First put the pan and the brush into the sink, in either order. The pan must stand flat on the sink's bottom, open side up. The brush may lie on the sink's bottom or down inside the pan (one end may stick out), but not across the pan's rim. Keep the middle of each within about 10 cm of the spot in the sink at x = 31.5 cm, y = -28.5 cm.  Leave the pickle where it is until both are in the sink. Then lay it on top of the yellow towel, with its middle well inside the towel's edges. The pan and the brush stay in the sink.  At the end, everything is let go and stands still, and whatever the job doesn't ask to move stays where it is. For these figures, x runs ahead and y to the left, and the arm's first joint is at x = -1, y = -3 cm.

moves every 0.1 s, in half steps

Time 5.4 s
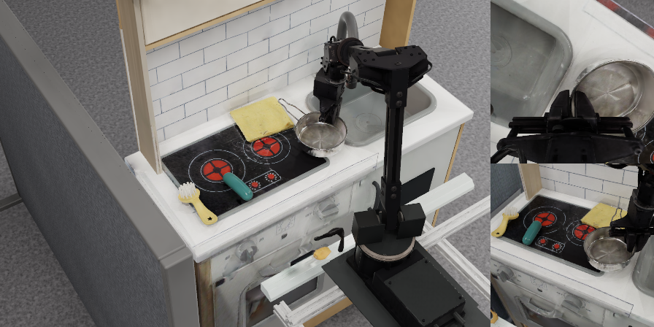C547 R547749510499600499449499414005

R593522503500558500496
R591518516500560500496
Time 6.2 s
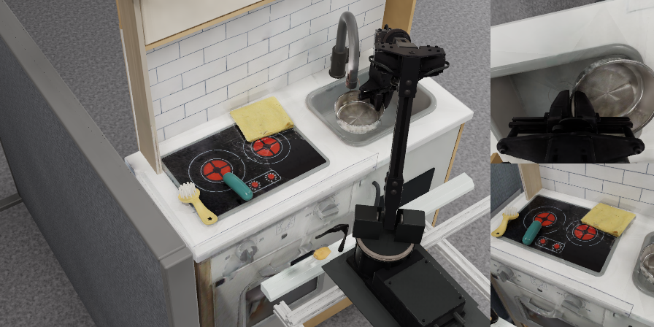C547 R571753523499600503406500465005

R525548536496528499496
R520558522496520499496
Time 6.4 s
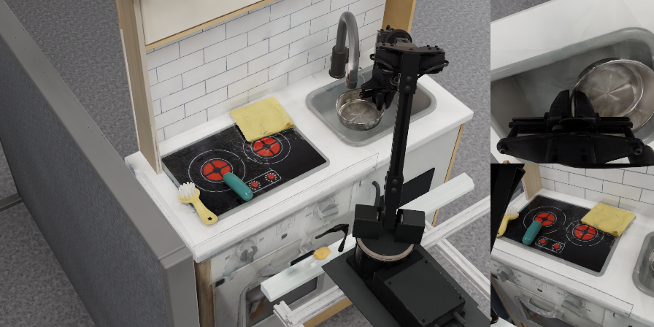C547 R573757526499600501404499473005

R516564513496516499496
R513564509498512500496
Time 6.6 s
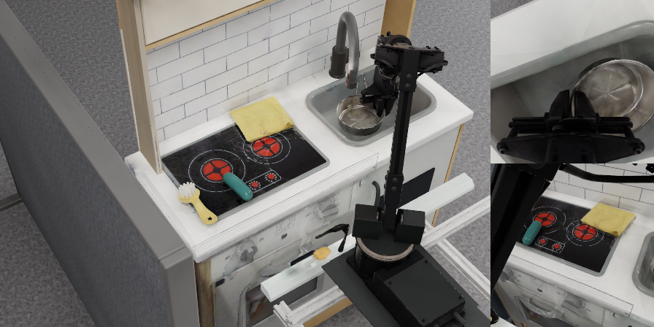C547 R574762527499600500402499478005

R509564506498506500496
R508556500
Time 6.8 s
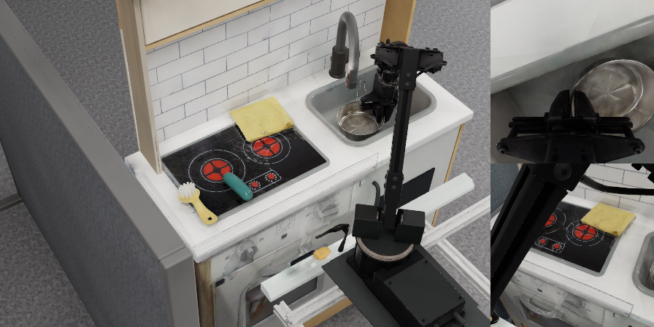C547 R574767528498600500402498479005

R506548499
R506534499
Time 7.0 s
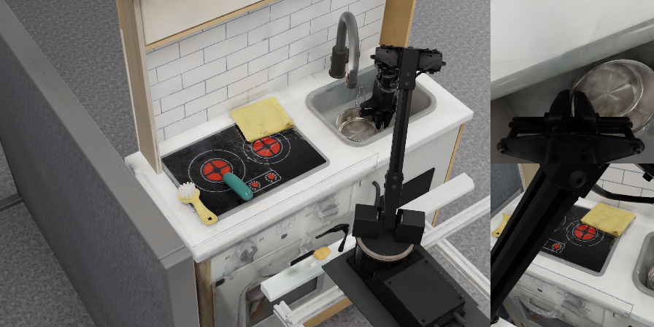C547 R574771528498600499402498479005

R504526499
R506516501500504498516
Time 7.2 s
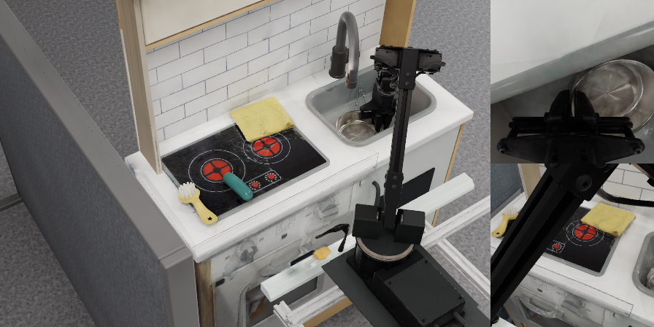C547 R574773528498600499402498479006

R506510501500504500516
R506506501502502498512
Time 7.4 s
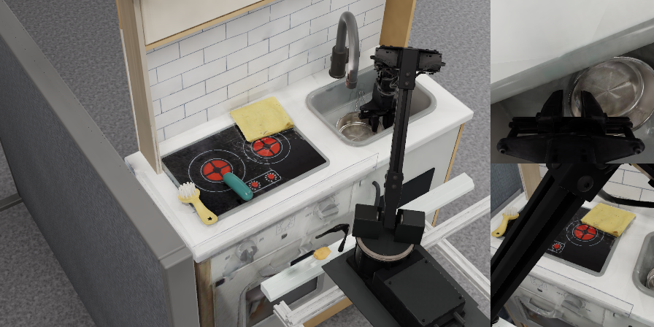C547 R574773528498600500402498480019

R504508499
R503508496
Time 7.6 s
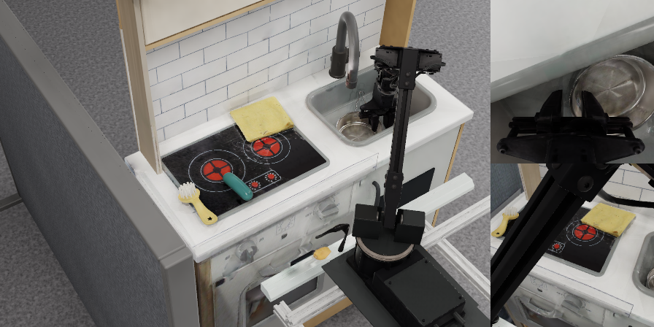C547 R575773529499600501402499480020

R503508496
R502506498
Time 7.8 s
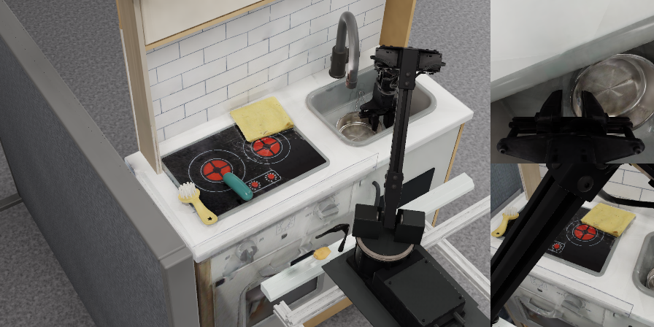C547 R575773529499600501402499480020

R502504498
R500504498
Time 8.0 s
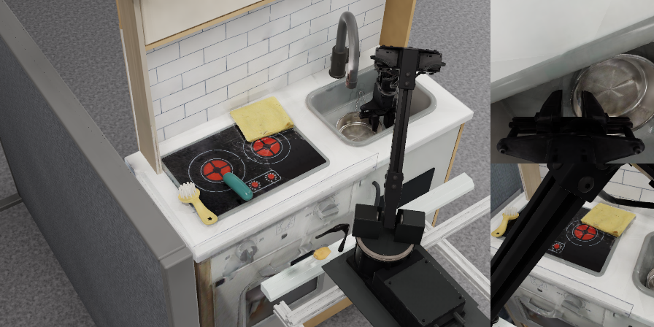C547 R575773529499600501402499481020

hold
hold
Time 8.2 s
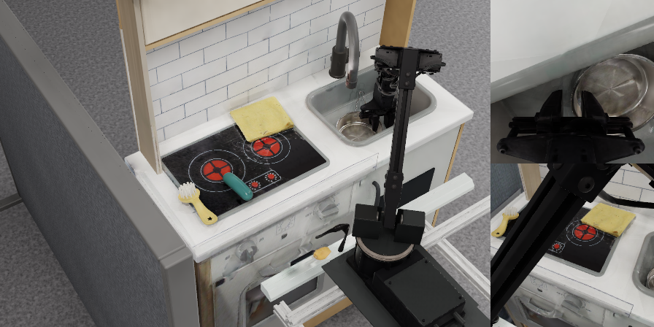C547 R575773529499600501402499481020

hold
R500468498
R500434498
R486428481500494500500
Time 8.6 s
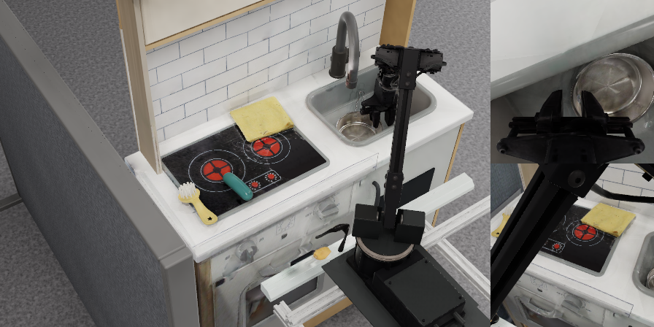C547 R575768528499600501402499481020

R470430467502490500500
R458440447500488502500
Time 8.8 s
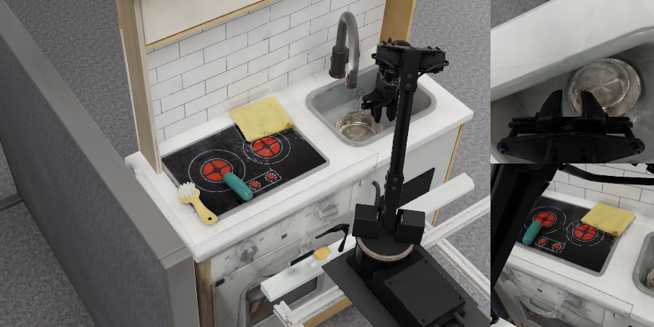C547 R574762524499600501402500480020

R455442440500488500500
R438452434502484500500
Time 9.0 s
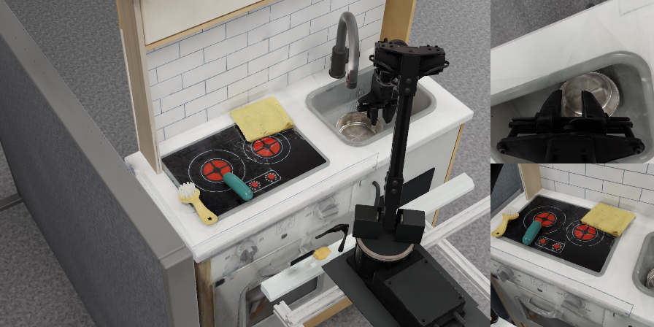C547 R570758517500600500403500477020

R426464434504484501500
R404474429502484502500
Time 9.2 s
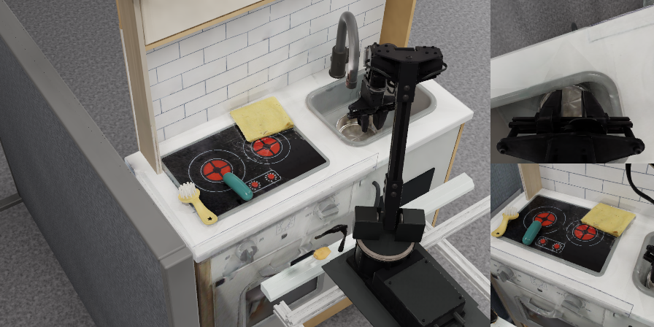C547 R563755510500600499404500472020

R387476432502482502500
R375478432504478501500
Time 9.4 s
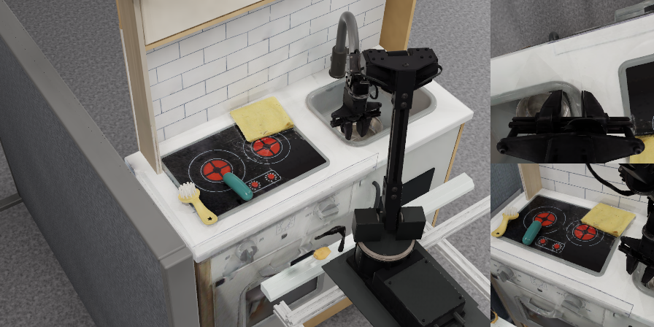C547 R554754503501600498405500468020

R373480433504478501500
R372482429502476502516
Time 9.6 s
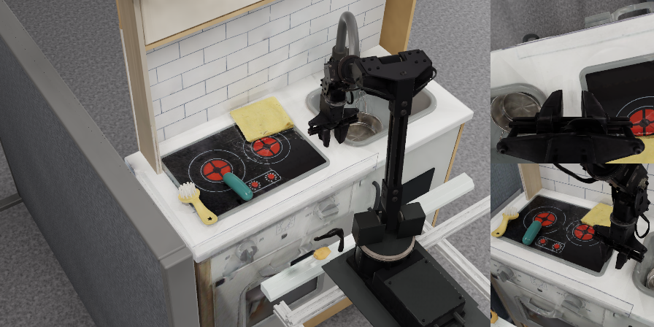C547 R543752497501600500407501464024

R372484427502476502516
R368484426502476502508
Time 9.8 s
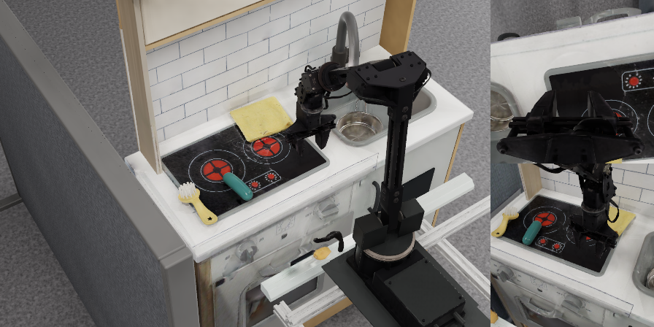C547 R531751491501600501409501460035

R364480427500474502500
R367484424500474502500
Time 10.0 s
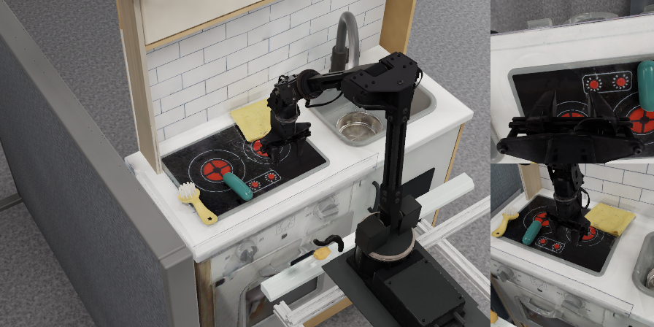C547 R519750485501600502411502455036

R372492419500474502500
R376492416498474502500
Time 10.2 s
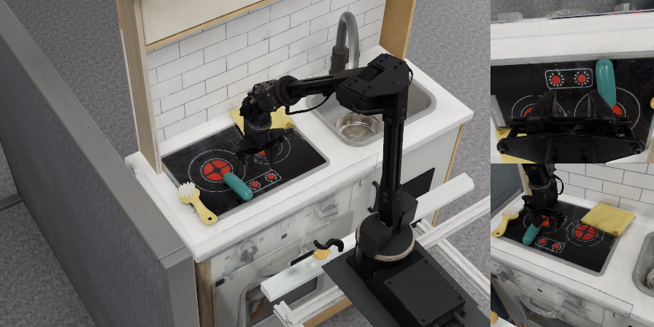C547 R508749479499600503414501450036

R380492416496476499500
R395496426496478499500
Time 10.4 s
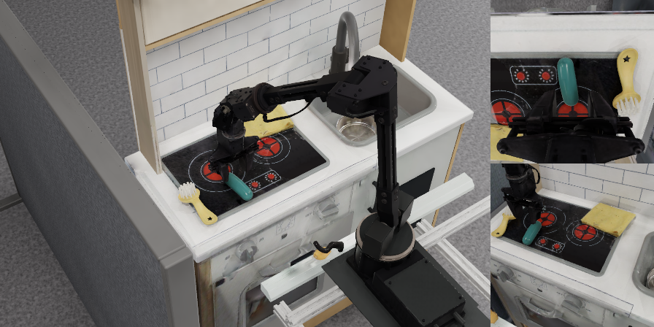C547 R496748473499600503417501445036

R410502433496480499500
R432508445496486497500
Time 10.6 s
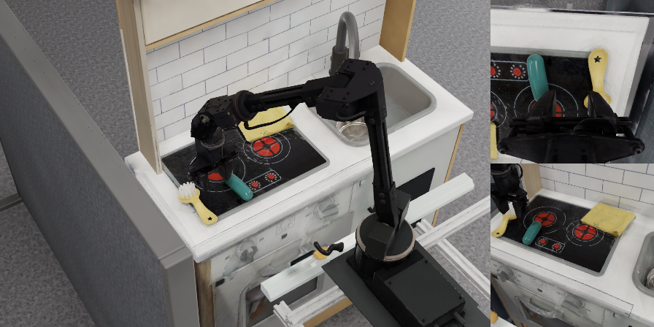C547 R488748468498600502419500441036

R448512455496488499500
R473510470498492500500
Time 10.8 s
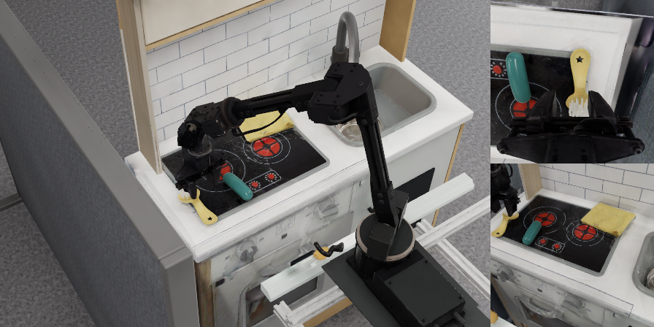C547 R484749465499600502421500438036

R489504483
R496500491
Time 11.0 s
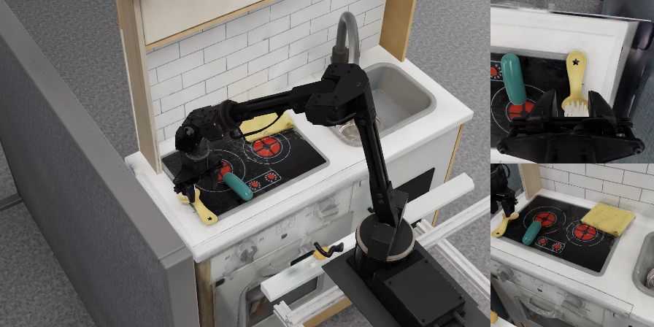C547 R484750464499600502422501438036

R497498493
R497498493
R497498493
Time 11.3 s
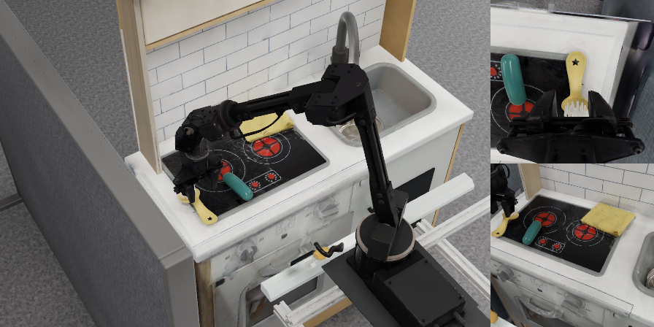C547 R484750464499600502422501438036

R497498495
R496498497
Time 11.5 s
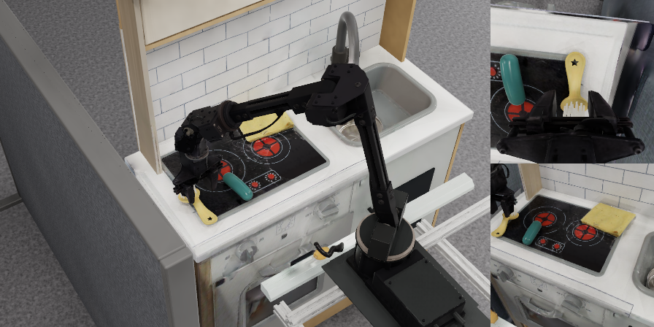C547 R484749464499600502422500437036

hold
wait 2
R503526496
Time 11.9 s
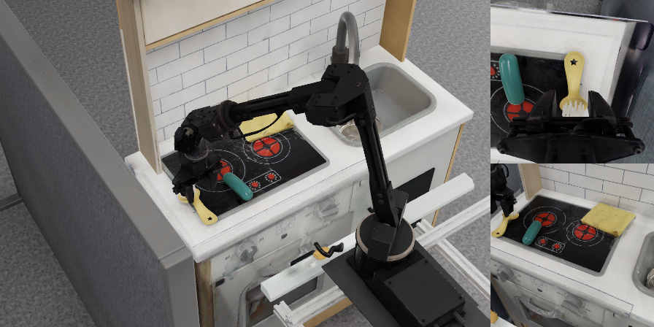C547 R483750464499600502422500437036

R506552493
R507554495
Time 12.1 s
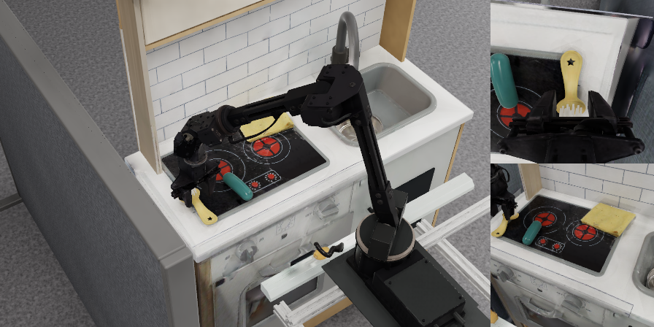C547 R483754464497600502422499437036

R509546496
R505530497498500498493
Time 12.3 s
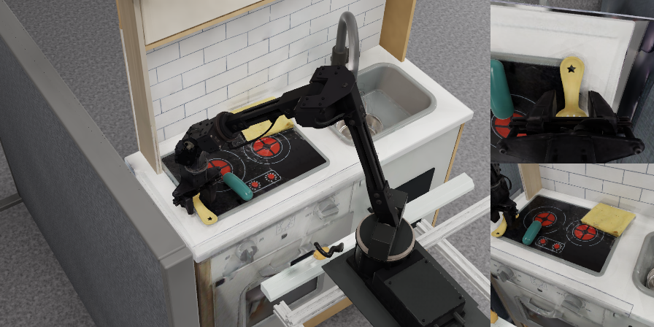C547 R483757463498600502422500438034

R507518497498500498493
R507510497498500498475
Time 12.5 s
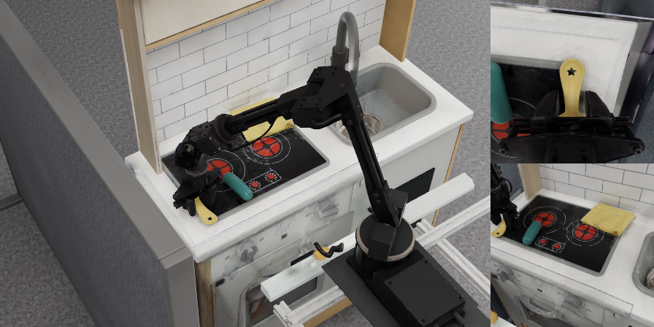C547 R483759463499600501422500438025

R504506499500500498478
R504506499500500500489
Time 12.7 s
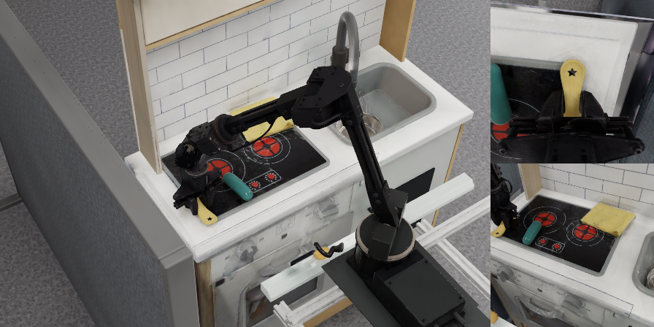C547 R483759463499600501422500438020

R502504498500500500489
R504506499500500498489
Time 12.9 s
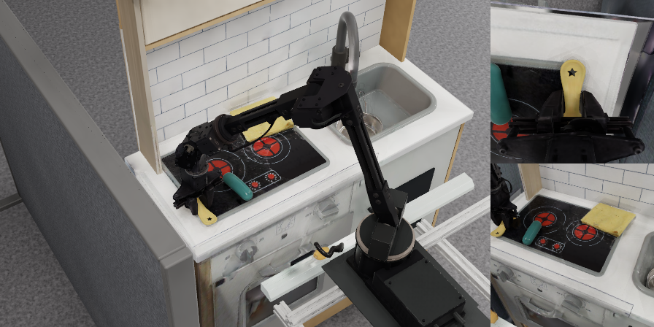C547 R483759463498600501422500438020

R498486502
R495468505
R494450507
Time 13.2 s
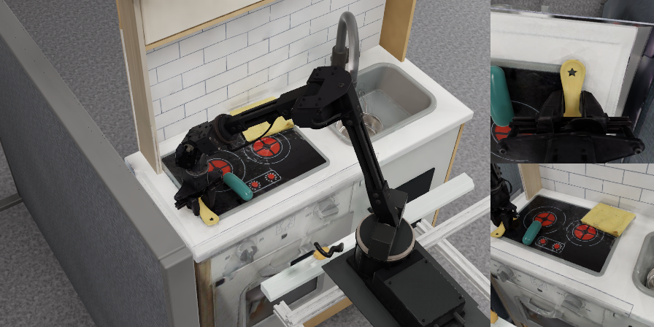C547 R484758463502600500422501438019

R498440510
R496452511
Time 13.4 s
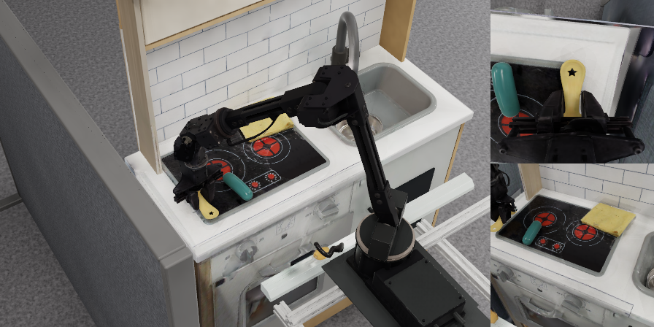C547 R484753463501600500422501438019

R496474509
R499488506
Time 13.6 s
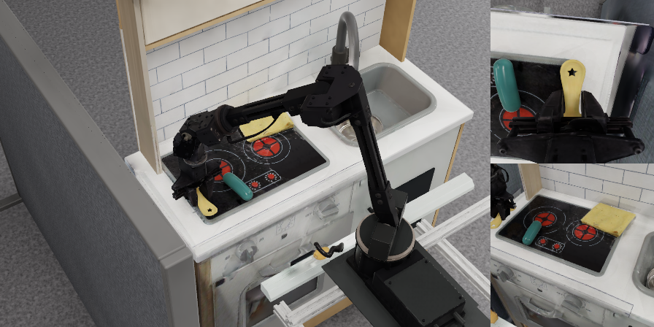C547 R483752463501600500422501438019

R499490506
R499490506
